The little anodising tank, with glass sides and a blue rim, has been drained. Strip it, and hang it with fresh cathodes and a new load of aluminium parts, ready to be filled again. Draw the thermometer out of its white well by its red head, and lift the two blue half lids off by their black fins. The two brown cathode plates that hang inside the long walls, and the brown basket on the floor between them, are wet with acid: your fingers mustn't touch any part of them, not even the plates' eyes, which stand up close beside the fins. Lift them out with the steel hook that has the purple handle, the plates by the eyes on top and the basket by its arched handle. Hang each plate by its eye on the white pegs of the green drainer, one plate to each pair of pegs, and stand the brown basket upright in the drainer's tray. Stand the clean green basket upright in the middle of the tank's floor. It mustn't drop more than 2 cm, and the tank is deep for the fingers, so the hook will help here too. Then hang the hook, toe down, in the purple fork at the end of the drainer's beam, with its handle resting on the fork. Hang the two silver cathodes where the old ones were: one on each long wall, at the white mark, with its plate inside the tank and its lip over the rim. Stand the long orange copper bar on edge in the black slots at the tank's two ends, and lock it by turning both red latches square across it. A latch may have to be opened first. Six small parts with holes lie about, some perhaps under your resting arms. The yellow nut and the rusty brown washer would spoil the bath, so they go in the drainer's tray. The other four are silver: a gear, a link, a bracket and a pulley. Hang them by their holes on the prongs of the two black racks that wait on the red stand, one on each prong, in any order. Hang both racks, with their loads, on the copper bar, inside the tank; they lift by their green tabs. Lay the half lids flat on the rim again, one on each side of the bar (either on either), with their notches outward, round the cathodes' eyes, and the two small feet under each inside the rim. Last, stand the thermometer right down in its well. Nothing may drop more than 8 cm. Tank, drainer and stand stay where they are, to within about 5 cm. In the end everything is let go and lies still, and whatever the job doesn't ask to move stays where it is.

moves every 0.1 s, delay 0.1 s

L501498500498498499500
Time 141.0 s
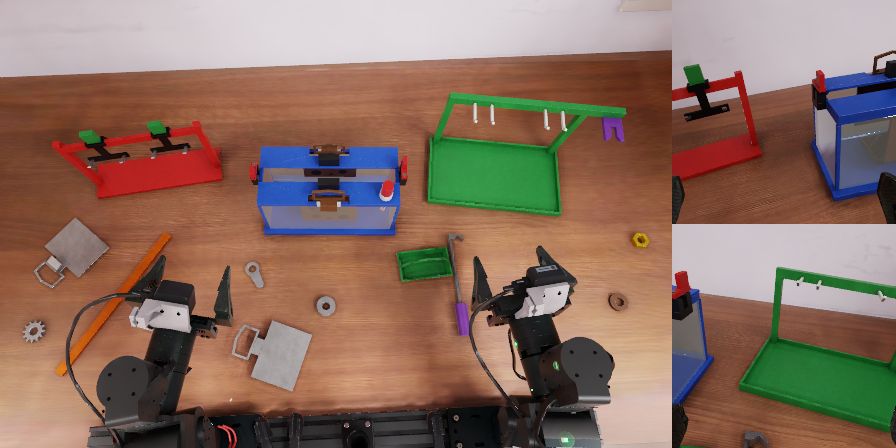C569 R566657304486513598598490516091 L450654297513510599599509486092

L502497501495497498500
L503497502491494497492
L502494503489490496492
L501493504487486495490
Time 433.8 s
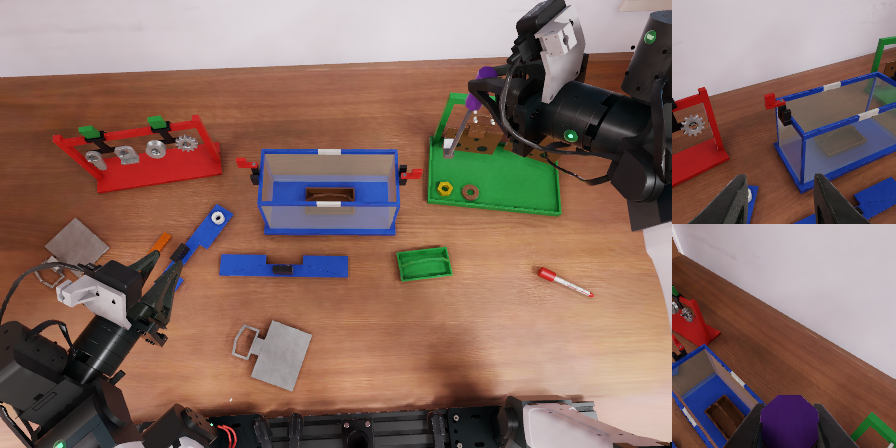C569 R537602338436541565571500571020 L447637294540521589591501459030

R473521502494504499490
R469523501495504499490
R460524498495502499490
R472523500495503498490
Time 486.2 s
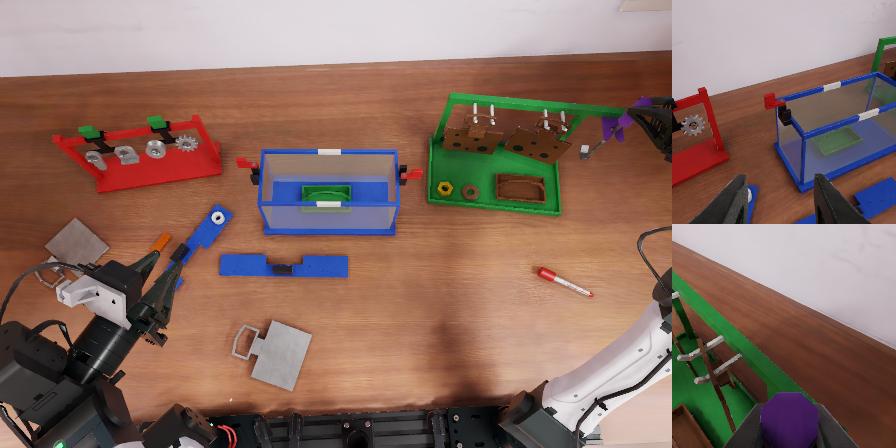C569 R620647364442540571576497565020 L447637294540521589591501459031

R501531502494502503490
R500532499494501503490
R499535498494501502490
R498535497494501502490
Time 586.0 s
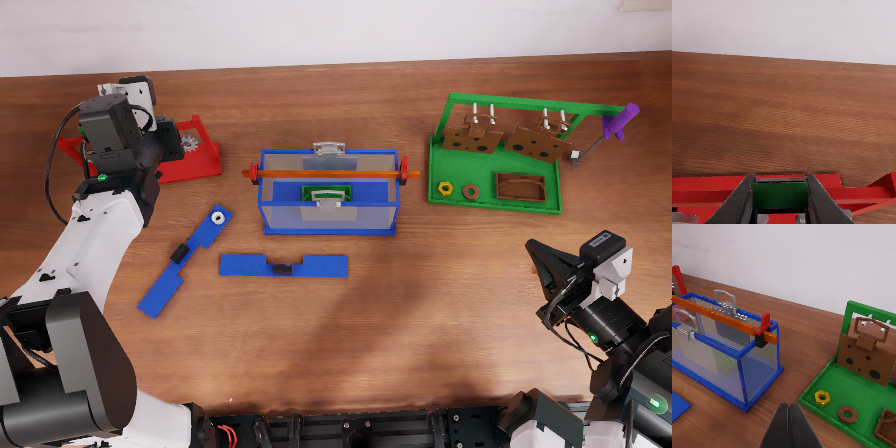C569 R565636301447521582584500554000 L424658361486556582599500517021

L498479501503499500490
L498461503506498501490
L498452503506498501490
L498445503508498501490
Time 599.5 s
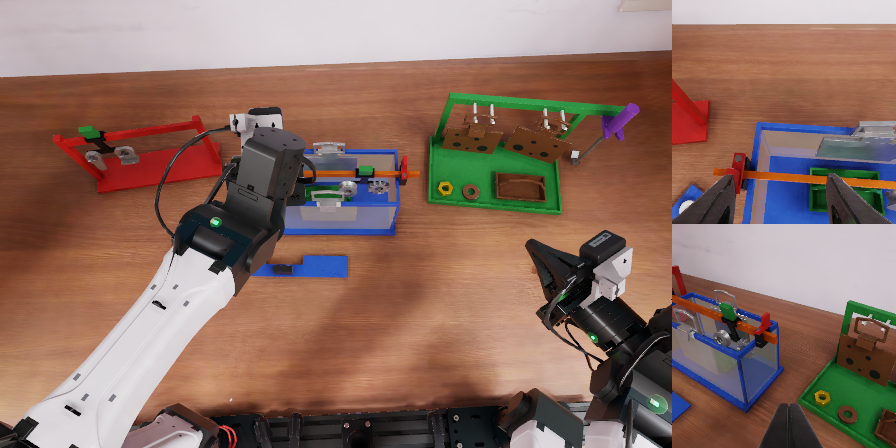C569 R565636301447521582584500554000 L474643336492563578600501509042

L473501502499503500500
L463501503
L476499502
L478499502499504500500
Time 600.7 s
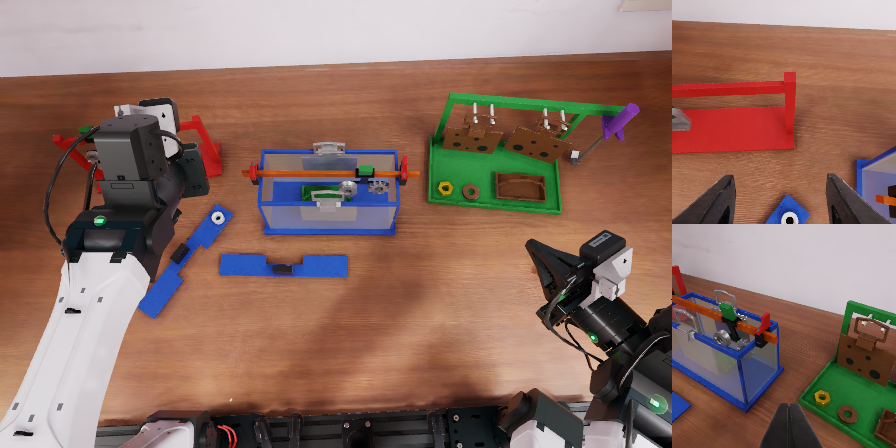C569 R565636301447521582584500554000 L439643338487565575599501516042

L473494511500504499500
L464495511500503499500
L476495510500504499500
L477496510500505499500
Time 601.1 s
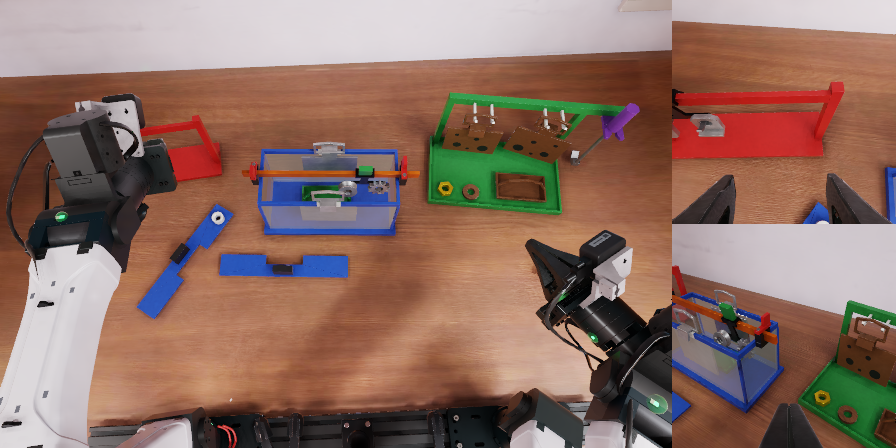C569 R565636301447521582584500554000 L428643338486565575598501518042

L473495511500505499500
L463495511500503499500
L475495510500504499500
L476496511501504499500
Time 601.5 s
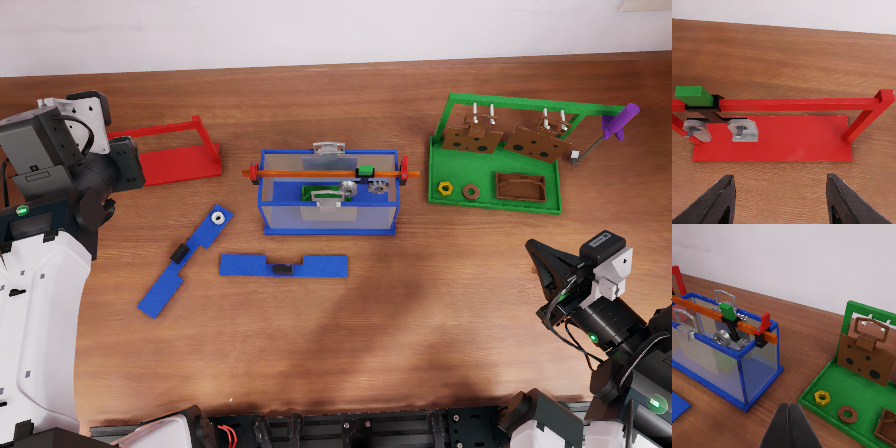C569 R565636301447521582584500554000 L417643339485566574598501519042

L472495511501504499500
L462496512501503499500
L473497510501504499500
L478501515501504500500
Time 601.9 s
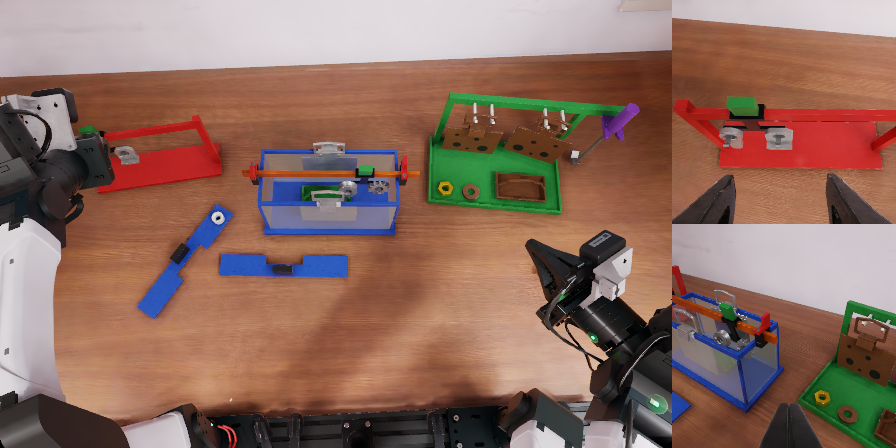C569 R565636301447521582584500554000 L405643340484566573598500521042

L481503518502505500500
L478505520502504500500
L479504518502503500500
L487502518502503499500
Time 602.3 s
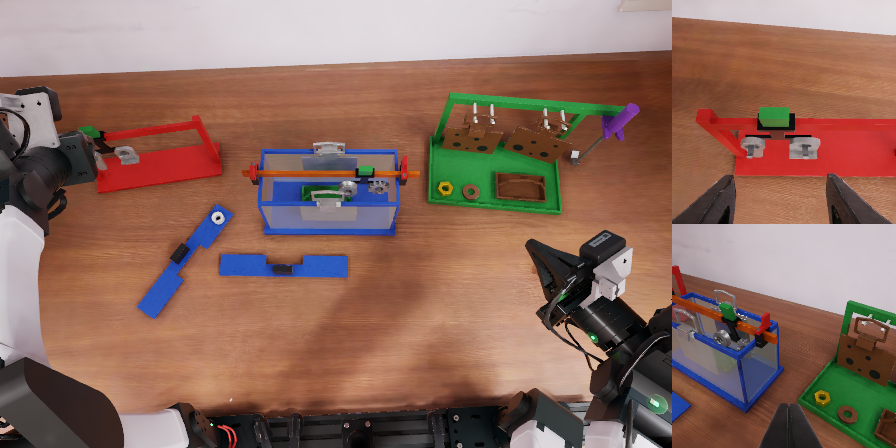C569 R565636301447521582584500554000 L399646343485567573598501520042

L493501518503502499500
L496502518503502499500
L498503516
L499503514
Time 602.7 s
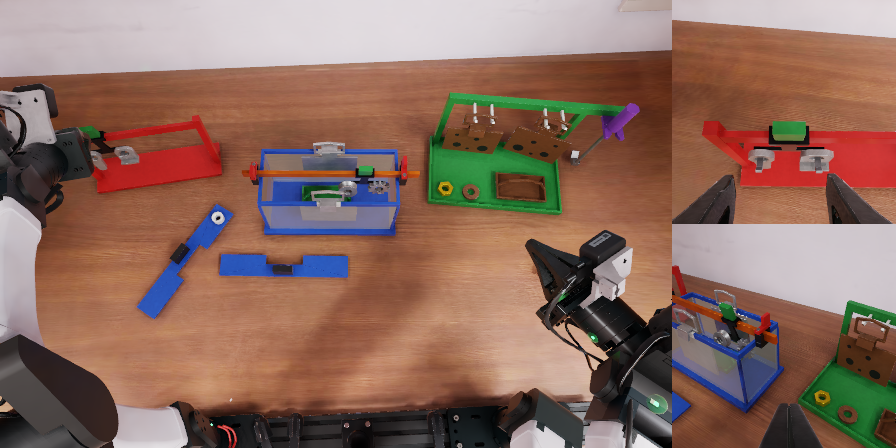C569 R565636301447521582584500554000 L397648346485566573598501520042

L501499510
L502496506
L503495503502503499500
L503495504502503499500
L504495504502503499500
L504495504502503499500
L504495504502503499500
L504495504502503499500
L504495504502503499500
L504495504502503499500
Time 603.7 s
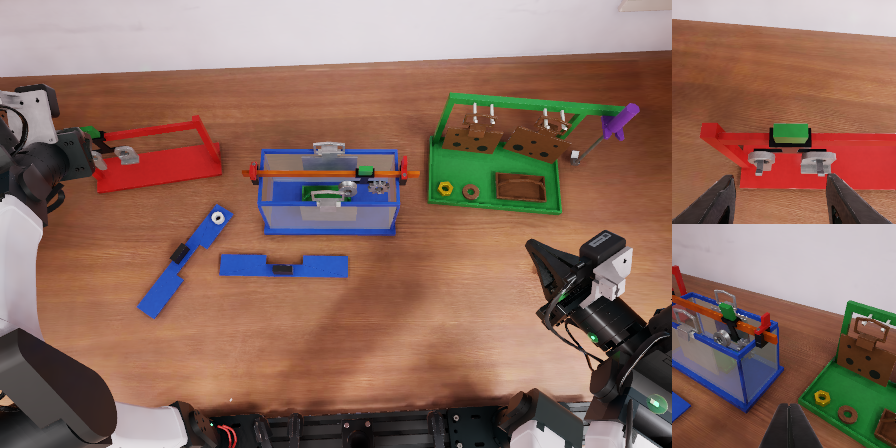C569 R565636301447521582584500554000 L397649346485566574598500519042

L503495504
L502496503
L501496503
L500496503
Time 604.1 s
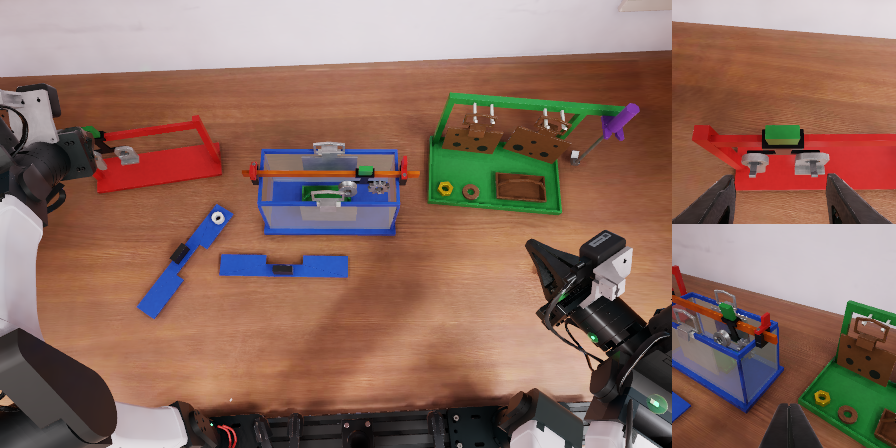C569 R565636301447521582584500554000 L398648346487566574598499518042

L500496503
L499496502
L499496502
L499496502
L499496502
L499496503
L499496502
L499496502
L497503510
L494510518501499501500
L493517523
L493525522
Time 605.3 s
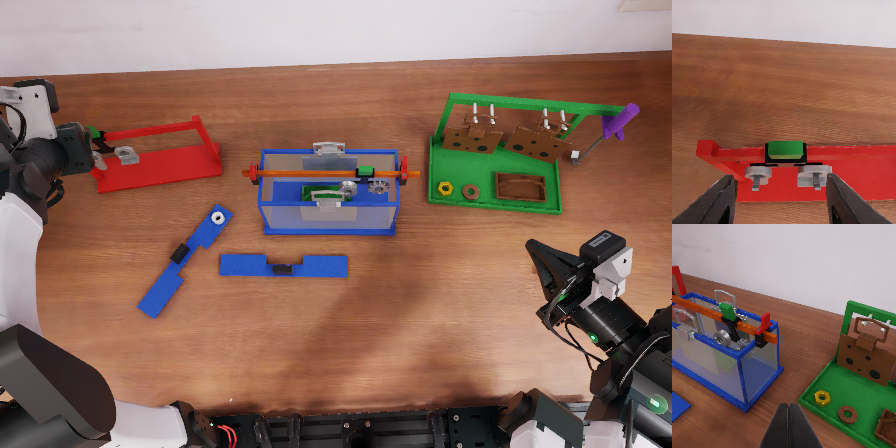C569 R565636301447521582584500554000 L396649350486563576598500517042

L496524519
L497517516
L497512514
L497511512
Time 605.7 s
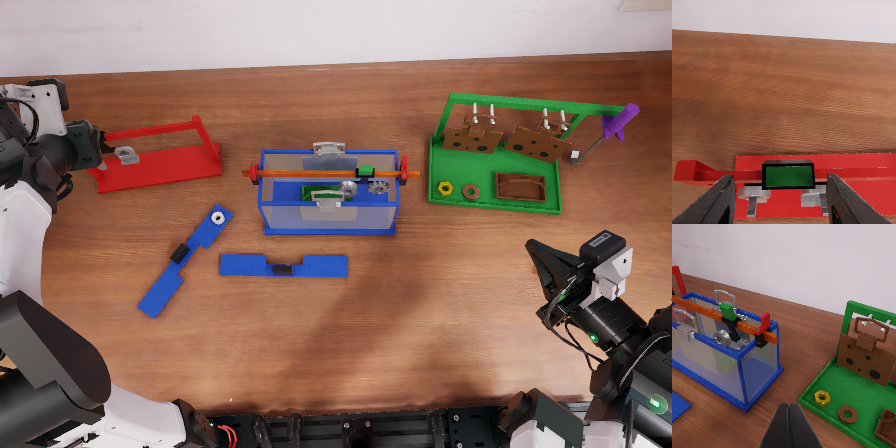C569 R565636301447521582584500554000 L396654354487564576599500517042

L497513511
L497514511
L497512509
L499508504
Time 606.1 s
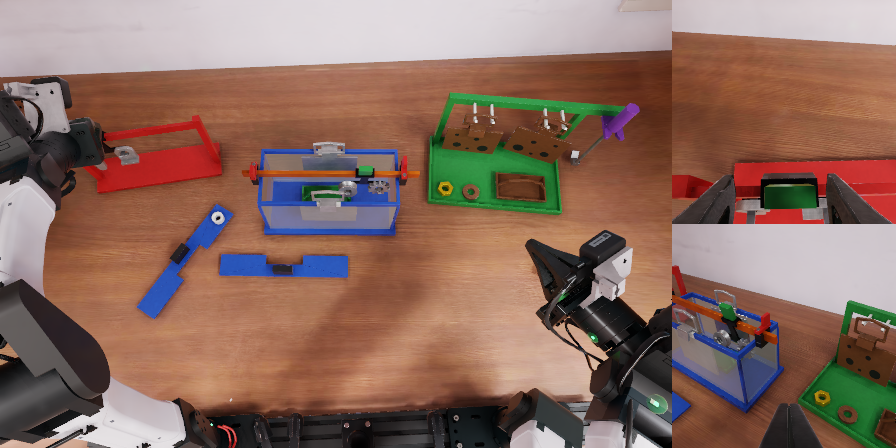C569 R565636301447521582584500554000 L395656356487564576599500517042

L500505500500499500500
L501505499
L501506498
L502508497
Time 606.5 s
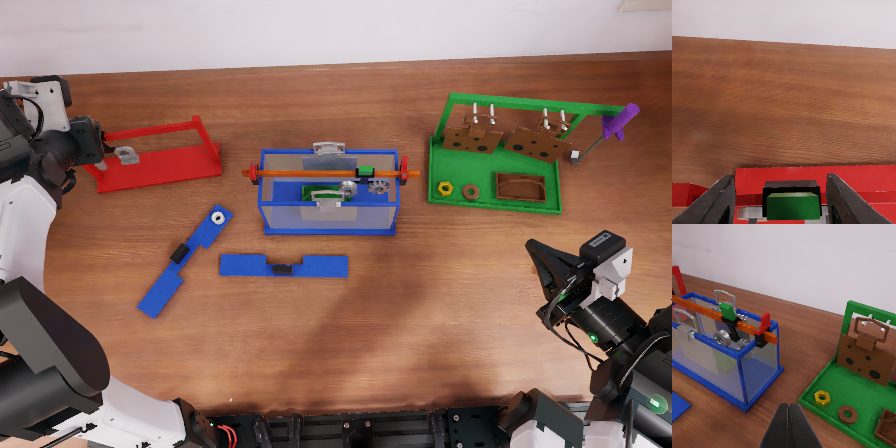C569 R565636301447521582584500554000 L395655357487563577599501517042

L502508497
L502508497
L502508497
L502508497
L502507497
L501505498
L501502499
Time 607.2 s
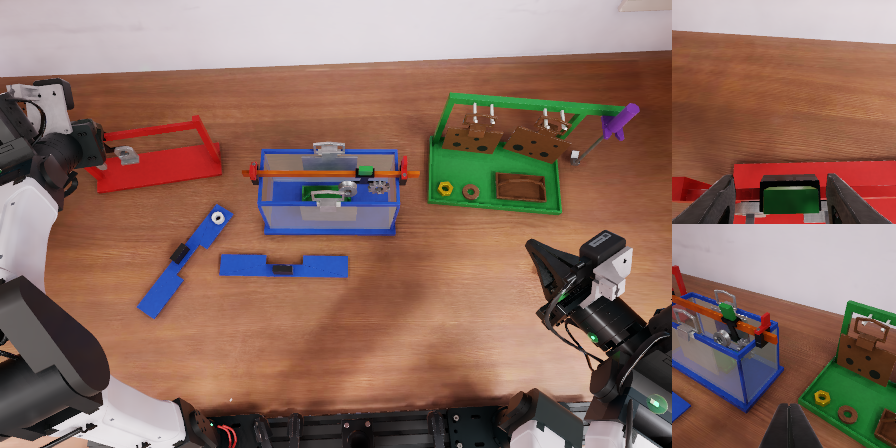C569 R565636301447521582584500554000 L395657356487564576599500517042

hold
hold
hold
hold
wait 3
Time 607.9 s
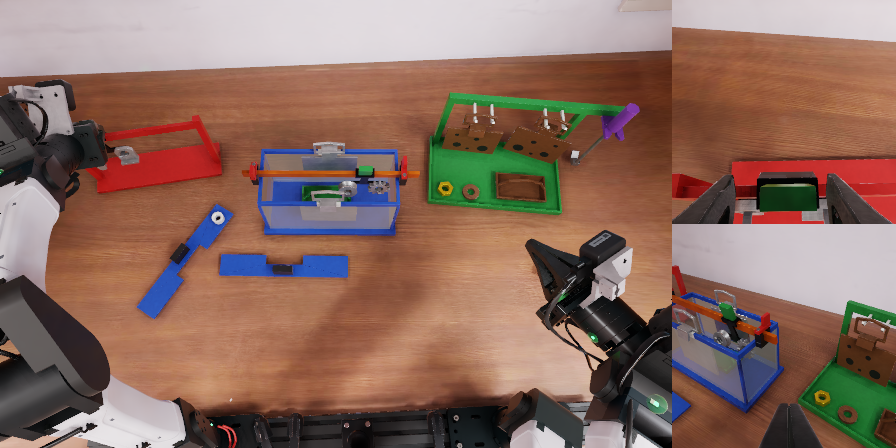C569 R565636301447521582584500554000 L396658356487564575598500517042

hold
L500499500500500500460
L500499500500500500460
L499499500500500500480
